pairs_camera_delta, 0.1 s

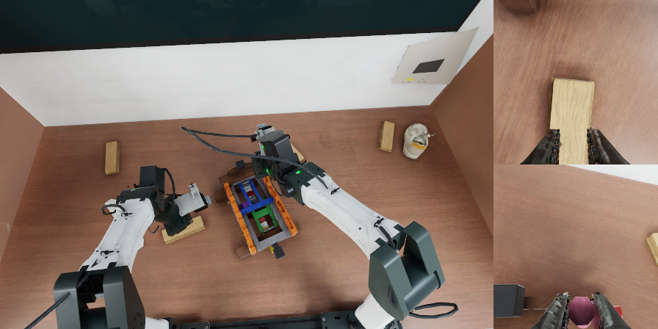R 42 -29 790, -29 -27 92, 93 -31 20, 14. L -176 162 793, 31 33 89, 47 76 -45, 20. Camera 865, -1 -48 -88

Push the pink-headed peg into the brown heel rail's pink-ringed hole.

R: position x=+4 y=+13 z=+12 rotation rx=-1.4 ry=+2.1 rz=-1.8 grip=-14 | L: position x=-10 y=+16 z=+21 rotation rx=+2.5 ry=-2.5 rz=+7.2
